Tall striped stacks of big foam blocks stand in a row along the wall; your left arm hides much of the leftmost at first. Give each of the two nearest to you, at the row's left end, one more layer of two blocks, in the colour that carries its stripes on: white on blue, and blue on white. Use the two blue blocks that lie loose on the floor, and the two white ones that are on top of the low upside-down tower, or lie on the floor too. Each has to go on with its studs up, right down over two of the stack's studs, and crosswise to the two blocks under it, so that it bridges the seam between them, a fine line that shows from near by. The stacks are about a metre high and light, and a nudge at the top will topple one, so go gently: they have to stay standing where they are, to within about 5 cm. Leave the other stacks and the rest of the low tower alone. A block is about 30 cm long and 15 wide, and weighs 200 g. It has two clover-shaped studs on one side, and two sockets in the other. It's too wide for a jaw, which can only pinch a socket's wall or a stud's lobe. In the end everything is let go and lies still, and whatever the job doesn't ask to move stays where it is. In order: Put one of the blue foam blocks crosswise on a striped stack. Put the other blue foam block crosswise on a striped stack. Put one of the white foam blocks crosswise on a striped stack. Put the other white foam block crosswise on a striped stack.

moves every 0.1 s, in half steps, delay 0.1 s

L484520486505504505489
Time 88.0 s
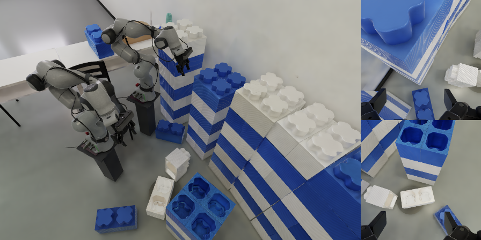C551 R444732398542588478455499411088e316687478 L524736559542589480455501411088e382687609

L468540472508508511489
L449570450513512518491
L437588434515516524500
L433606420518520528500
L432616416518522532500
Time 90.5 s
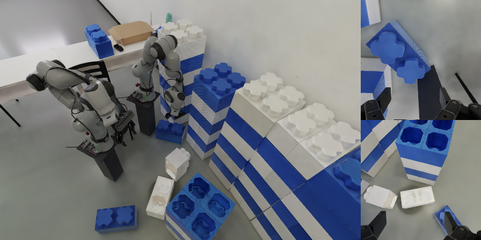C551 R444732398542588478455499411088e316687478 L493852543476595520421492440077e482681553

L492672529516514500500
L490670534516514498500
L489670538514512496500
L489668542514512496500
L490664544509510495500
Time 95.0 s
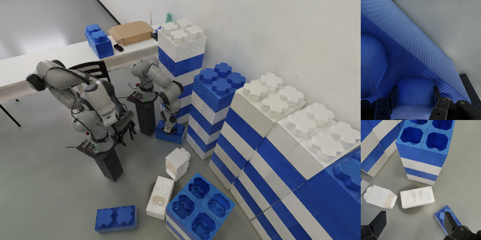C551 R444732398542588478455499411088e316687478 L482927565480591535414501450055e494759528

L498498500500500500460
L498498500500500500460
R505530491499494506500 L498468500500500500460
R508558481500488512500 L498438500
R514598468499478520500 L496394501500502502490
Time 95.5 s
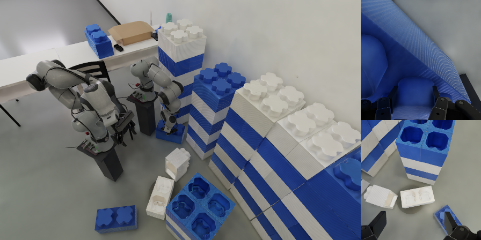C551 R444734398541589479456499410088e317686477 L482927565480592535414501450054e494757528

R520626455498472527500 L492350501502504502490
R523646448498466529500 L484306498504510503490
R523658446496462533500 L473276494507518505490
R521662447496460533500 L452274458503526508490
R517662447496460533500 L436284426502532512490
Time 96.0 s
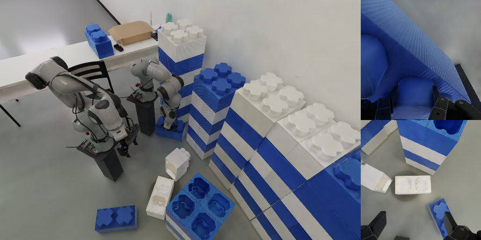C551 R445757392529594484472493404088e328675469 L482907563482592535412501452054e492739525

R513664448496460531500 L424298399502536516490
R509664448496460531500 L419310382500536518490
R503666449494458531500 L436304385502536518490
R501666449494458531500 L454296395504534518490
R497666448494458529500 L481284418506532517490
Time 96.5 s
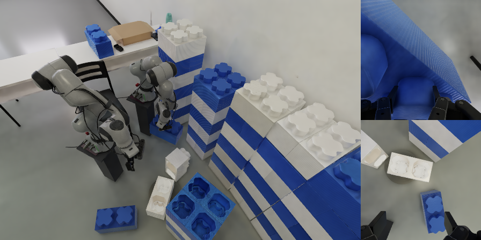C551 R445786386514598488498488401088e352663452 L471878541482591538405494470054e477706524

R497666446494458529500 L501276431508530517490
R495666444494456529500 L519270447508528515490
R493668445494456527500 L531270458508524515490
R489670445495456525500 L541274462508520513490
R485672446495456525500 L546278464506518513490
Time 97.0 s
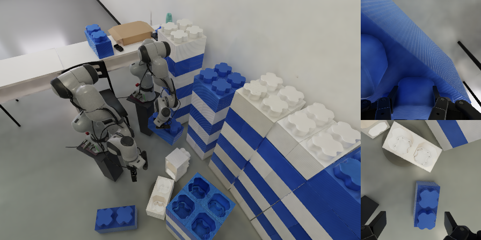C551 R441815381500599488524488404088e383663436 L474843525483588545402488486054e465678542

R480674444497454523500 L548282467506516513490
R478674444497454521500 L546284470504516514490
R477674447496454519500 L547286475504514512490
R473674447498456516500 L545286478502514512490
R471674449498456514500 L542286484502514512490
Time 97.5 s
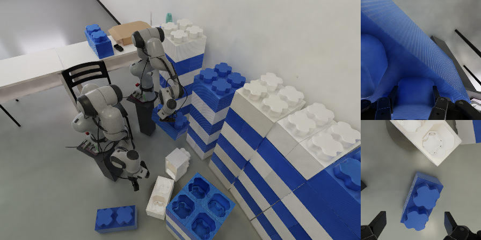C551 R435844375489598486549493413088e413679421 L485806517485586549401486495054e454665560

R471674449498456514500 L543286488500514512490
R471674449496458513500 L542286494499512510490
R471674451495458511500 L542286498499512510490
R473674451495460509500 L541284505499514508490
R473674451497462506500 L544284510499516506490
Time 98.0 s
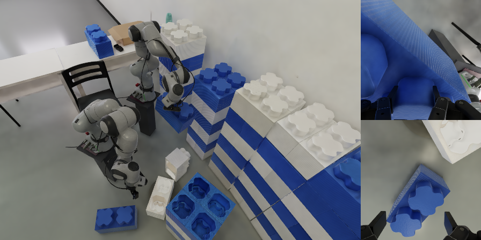C551 R427873370484597484568499427088e433707412 L495770513486586550401483501054e447661571

R475670451497470504500 L545284518499516504490
R479668450496476503500 L544284524498516502490
R486652453498482498500 L540286531498516502490
R494636454497488496500 L539286535498516500490
R501594464497494494500 L536286542498516498490
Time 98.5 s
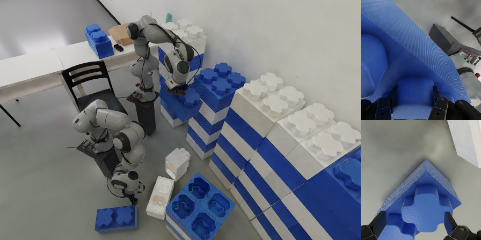C551 R420901364481596481578503437088e441736408 L504733515490587548402484509054e444660577

R510558472499496492500 L535286548496516499490
R518528481499498492500 L532288556496516497490
R518510487499500492500 L531290562493516495490
R517504492499500494500 L530296573493516493490
R515502494499500494500 L529300581493516493490
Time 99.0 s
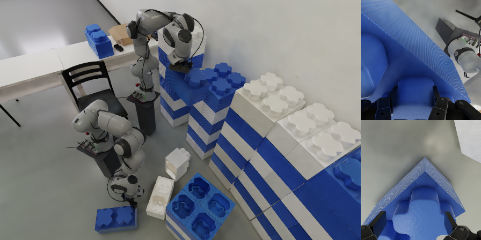C551 R420910361482596480579502439088e440747407 L511696523499589545402490517054e443660579

R509502495 L535308594493514491490
R506502497 L540314604493514491490
L546326617492514489490
L549336625494512489490
L548350633494512487490
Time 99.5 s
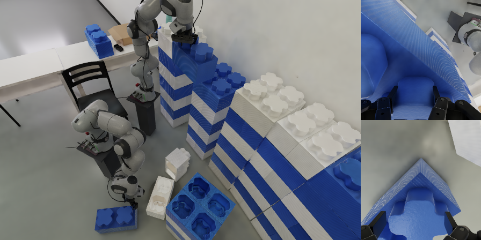C551 R421910360484596479579500439088e439748406 L520663541512591539403502524054e444660580

L545360639496512486490
L538374650498510488490
L532384659498508488490
L521404671501506492490
L514420680501506496490
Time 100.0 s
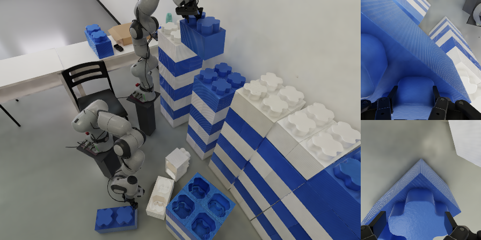C551 R421910360484597479579500439088e439748406 L528639569524590536405514528054e447660581

L503446687504504499490
L498464694504502503490
L488484697505500507490
L479496701506500511490
L470512698504500514490
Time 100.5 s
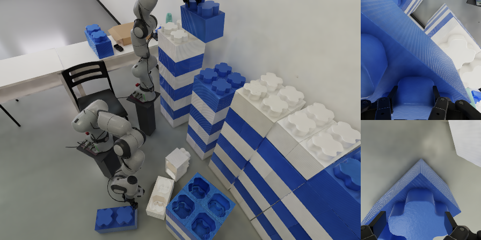C551 R421910360484597479579500439088e439748406 L529631605522590538404513525054e448660586

L466526694502500516490
L459538691502500516490
L457546687500500516490
L456550671500502514490
L457552657500504512490
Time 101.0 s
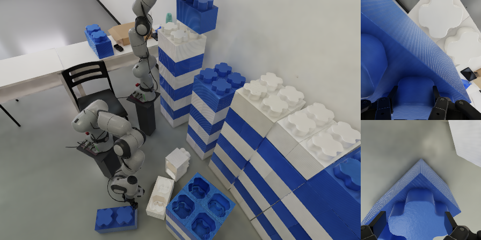C551 R421910360484597479579500439088e439748406 L522635642512590541402505518054e444660594

L461548630501506510490
L465544612501506508490
L475530572501508506490
L485518540501508506490
L492506517503508504490
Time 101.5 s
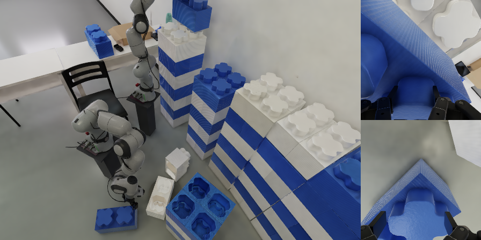C551 R421910360484597479579500439088e439748406 L516642664507591541401500516054e438661600

L497500506503508504490
L499498506502508502490
L497498506502508502490
L497498504502506502490
L495500505
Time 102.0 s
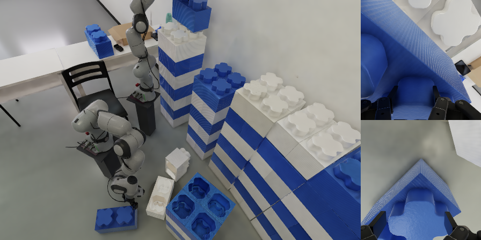C551 R421910360484597479579500439088e439748406 L516642665507591541402499518054e437661600

L496500503
hold
hold
hold
hold
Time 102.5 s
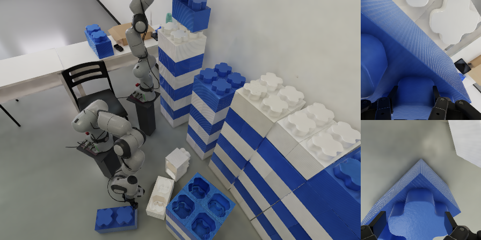C551 R421910360484597479580500439088e439748406 L515642666507591541402499520054e436661601

hold
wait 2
R499518492 L500514500498500498490
R500534486 L502526502495504495490
R500548484 L502530502495502495490
R496558482 L500530500495502495490
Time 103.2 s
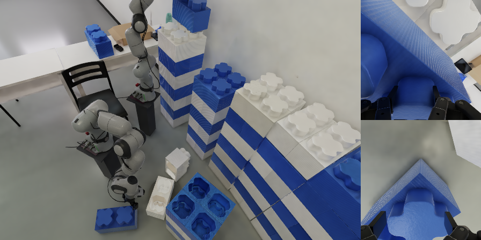C551 R421911360484596479580500440088e439749406 L516644666508591541402499521054e435661601

R494562485 L499526496
R494560487 L501524496
R496558488 L501526496
R499554490 L501528496
R499552490 L501532496
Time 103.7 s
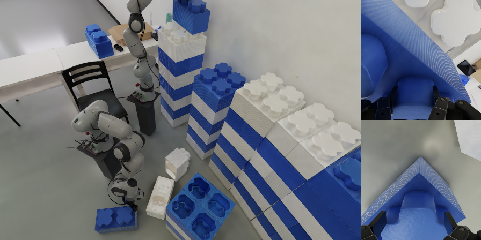C551 R420919358483596478580500440088e437756405 L516648666510591540403500523054e429662603

R499550492 L500534498
R499546492 L500536498
R499544492 L500536498
R501534494 L498526498
R501526496 L498518498
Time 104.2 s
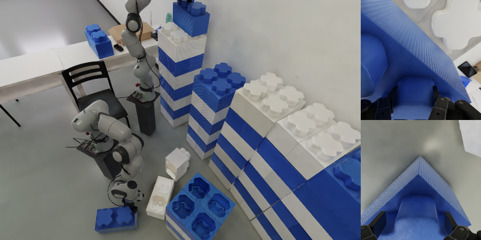C551 R419924356483596478580500440088e435761404 L516653666509591540403500523054e425663604

R504518497 L498510498
R504514499 L500506498
R502512502502504500460 L500504498
R502510502502504500460
R502510502502502500460
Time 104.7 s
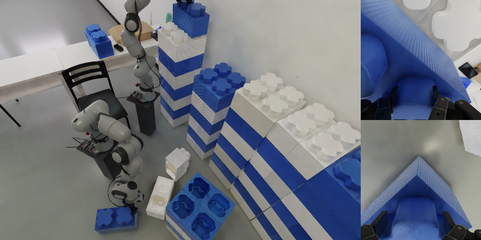C551 R419926356483596478580500439080e434763403 L516655666510591539403501523054e423664605

R500506500502502500460
R500504500500500500460
R498502500500500500460
R498502500500500500460
R498502500500500500460
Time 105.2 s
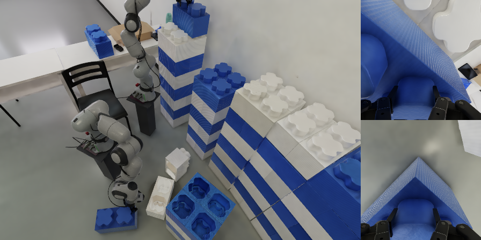C551 R420926356484596479579500439055e433763402 L516655666510591539402501522054e422664605

R498502500500500500460
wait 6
R498472500 L500512500
R498440500 L500524500
R498398502500502500490 L500532500
R501358504500504498490 L500534500
R504324512501510496490 L498528500
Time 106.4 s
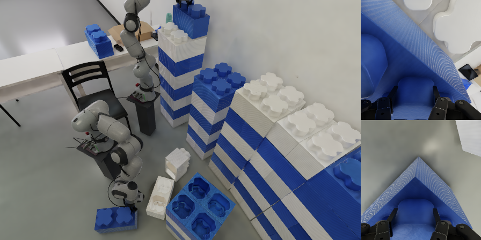C551 R420923355484596479578500438054e434759402 L516657666510592539402501522054e421664605

R505304524501514496490 L496522501
R511294539503520496490 L496514501
R515292550503526494490 L496508501
R522296562503530492490 L496508501500498500521
R528302571503534492490 L496508501500498500521
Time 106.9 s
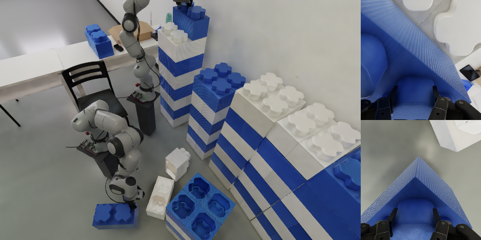C551 R424896354487597480572495430054e435733401 L516660666510591539402502522054e418665606

R541312581505534489490 L498506500500498502521
R552320588504534487490 L498504500500500502514
R561326591504534485490 L494476489500500502505
R565332592504534483490 L493448477
R567338594504534483490 L489416465
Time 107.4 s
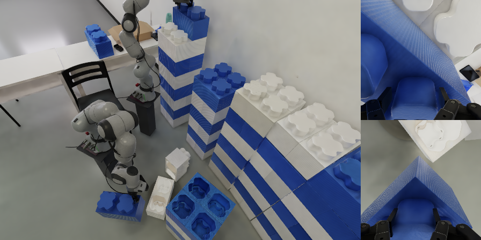C551 R435868362492598482558490419054e429704408 L516660665511591540402502522074e418665606

R569342594506534483490 L484392456
R569346596506534483490 L484386429498498502500
R569346596506532483490 L491386404498498502500
R565350596506532483490 L499414369500494498500
R563352596506532481490 L504440348501492494500
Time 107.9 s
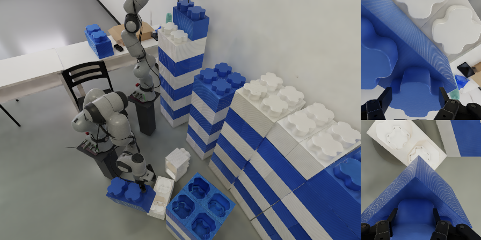C551 R452845373500599485541486410054e416682418 L513643656513590542402505520074e424663602

R560356601508532481490 L502474336503488490500
R558360601508530481490 L495498339504486485500
R555362606509530481490 L486526351506486485500
R553366606511530480490 L477550360508486485500
R549368608515530480490 L468572369510486485500
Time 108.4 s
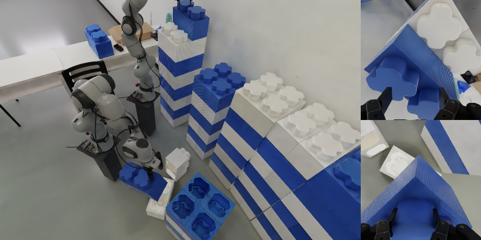C551 R468822388510599488524486404054e401668431 L516638626519586546402514515074e423662597

R545372609517528479490 L467586377510486483500
R542376613523526479490 L470598383511488478500
R540380618525524476490 L471606387509490479500
R537384624531520476490 L467614391507492477500
R535388626535520475490 L465618392505494475500
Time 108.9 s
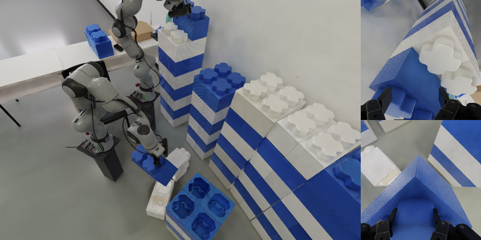C551 R482800405523597499505498400054e387662443 L512651601525579556404526507074e408667597

R530392631539518477490 L460620394502496473500
R530392633543516476490 L454620397502498473500
R528394633547516477490 L446620398500500472500
R526394634553516477490 L442618401498502470500
R526396634556514478490 L432610400494504469500
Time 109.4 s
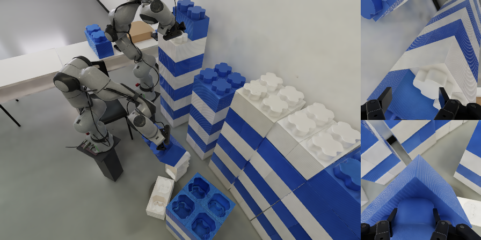C551 R491782428538590519494523403054e373660450 L505670580536570561409542506074e395674599

R524398634558514480490 L424602401490506467500
R522400632560512482490 L410586401485508466500
R520402633560512484490 L400572402481512464500
R518404631563512486490 L390554404477514463500
R515406629563512487490 L384544403473516463500
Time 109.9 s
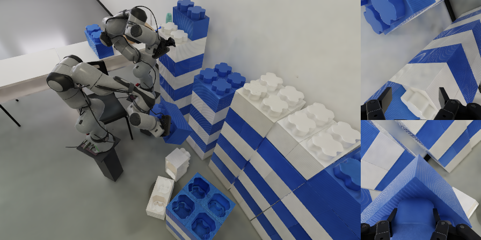C551 R497765452552573545491557418054e364660450 L491687561553561559422562506074e383686604

R513408627563510491490 L382538401471518462500
R511408626564510493490 L383536399469520462500
R508410620562510496490 L391542394469522462500
R508410616562510498490 L398548391467522462500
R504420602556508498490 L414566388464522460500
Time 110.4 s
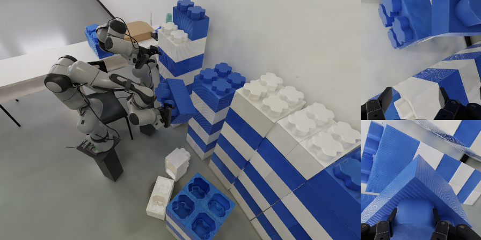C551 R502749474560548564492583445054e361660449 L471694541574551544442582502074e373700611

R500428591552506499490 L428580389464522460500
R496450559536504501490 L449600394464522460500
R492470533523502503490 L465612402465520462500
R490484515512500502490 L484620411463520463500
R489488510508500503490 L497626420463520465500
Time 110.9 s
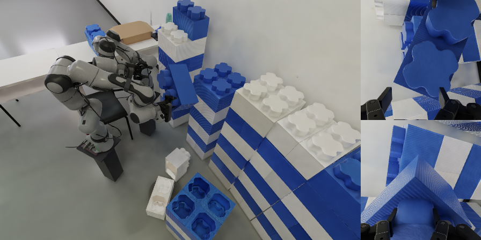C551 R504740487563532571492593465054e360660448 L461710520591534525467594491074e368714614

R489490510508500503490 L507624430463522467500e494562529
R489490510508500503490 L512622440465522466500e498552529
R489492508508500503490 L511612450468522472500
R489494506506500503490 L508602457469522478500
R488498504505500505490 L498566470478516489500
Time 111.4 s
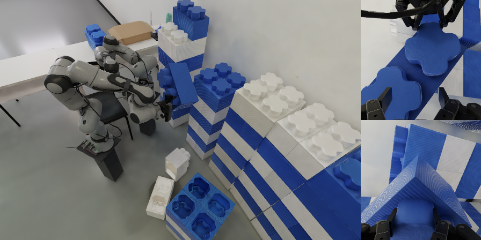C551 R504738488563530572492594468054e360660448 L466733508599513511490597476074e365725615

R490502503 L487534482483512496500e504510518
R492502501 L478512487490508503500e508498517
R496504501 L474506487493508507500
R498504498 L474506487495508507500
L474506487495508507500
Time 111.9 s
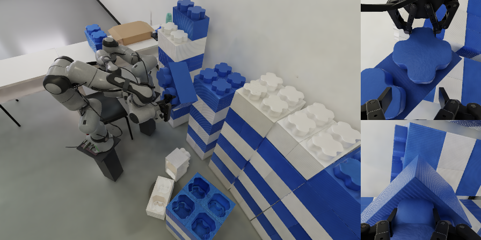C551 R502738488562529572490595470054e359661447 L469739506599507507495595470074e364729616

L477506491495506507500
L483506494497504508500
L490504497499500506500
L496504499
L500504500
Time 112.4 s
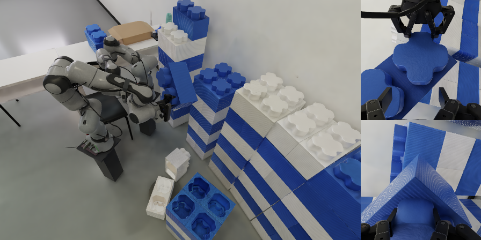C551 R502738488562530572490595470054e359661447 L465739505599510503491594468074e366729619

L500504500
hold
hold
hold
hold
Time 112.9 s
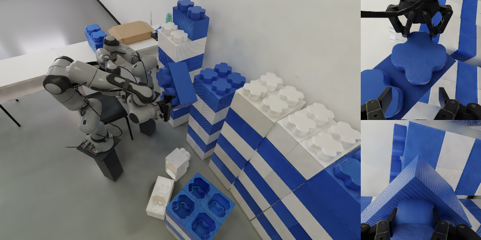C551 R502738488562530573490595469054e359661447 L465739505599511503490594468074e366728618

hold
hold
hold
hold
hold
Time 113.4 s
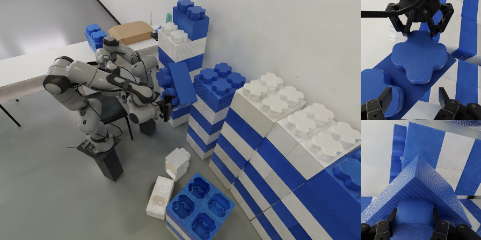C551 R502738488562530572490595469054e359661447 L465739505599511504491594469074e365727617

hold
L525506505500506498500
L552512511499510496500
L572516510497510496500
L584516511497510496500e504486501
L579512505497508496500e501480490
L575508500497508496500
L568506495498506498500
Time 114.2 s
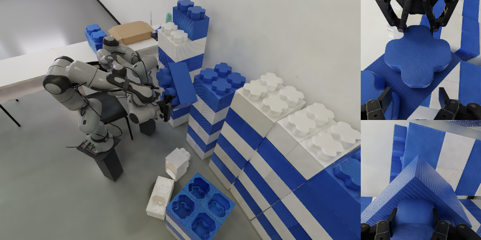C551 R502738488562530572490595469054e359661447 L476741507599511502491595469074e365727616

L562506494498506498500
L552506495498506498500
L546504496496506499500
L538504495496506499500e500476482
L532502496496506499500e500476484
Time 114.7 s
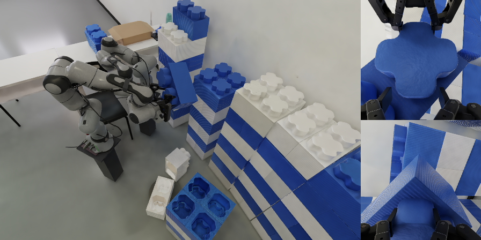C551 R502738488562530572490595469054e359661447 L485742507599511502490595470074e363726611

L522504495498506498500
L516506496
L511506494498506498500
L509504495496506499500
L509502495496506499460
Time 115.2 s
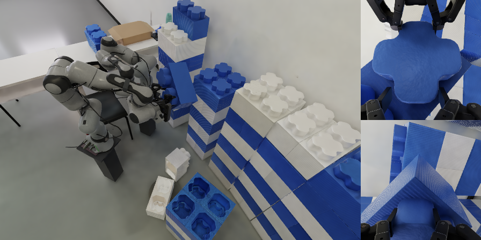C551 R502738488562530572490595469054e359661447 L487742507599511502490595470074e363724609

L508502497498506498460
L506502499498504498460
L504502501498502498460
R498502502 L502502502498500500460
R496502503 L503500504500500500460
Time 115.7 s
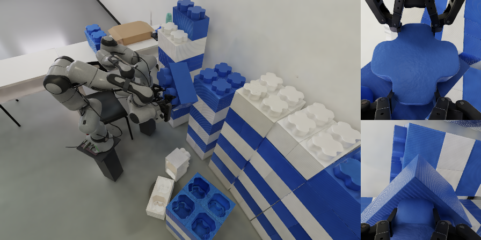C551 R503738488562530572490595469054e359661447 L488743506599510499490595469055e363723609

R496502503 L501500504500500500460
R496500503 L501498504500500500460
R496500503
R496500503
R496500503
R496500503
R496500501
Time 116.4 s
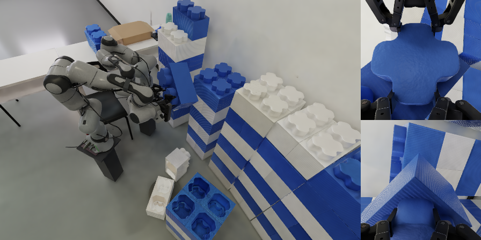C551 R503738488562530572490595469054e359660447 L488743506599510499490594469055e363723609

hold
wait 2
R496500501500500498523
R496500501500500498523
R496500501500500498523
R498502498500500498516
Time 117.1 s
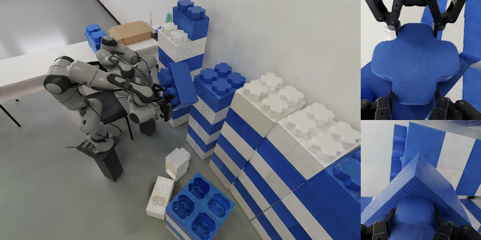C551 R503738488562530573490595469065e359661447 L489743507599510500490594468055e363722610

R498502498500500498507 L495498493
L493498493
L493498493
L493498493
L495500493
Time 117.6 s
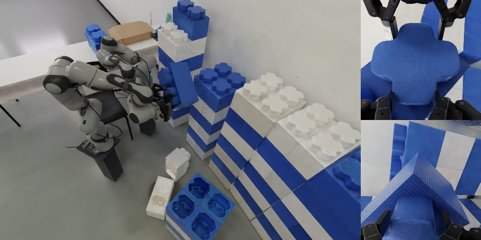C551 R502738488562530573490595469077e359661447 L489743507599511500490594468055e363722610

L495500495
hold
hold
R485492478
R468484458
